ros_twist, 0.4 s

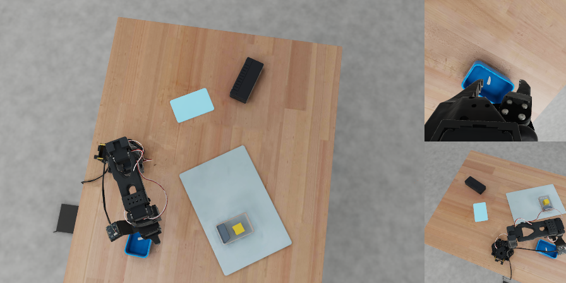R 95 -179 105, 7 -11 -99, 51 -85 13, 45. Camera 245 -215 1292, -3 22 -97, 99 13 0

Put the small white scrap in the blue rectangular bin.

twist: {linear: {x: 0.000, y: -0.002, z: -0.002}, angular: {x: -0.03, y: -0.01, z: 0.01}}
gripper: {position: 0.045}
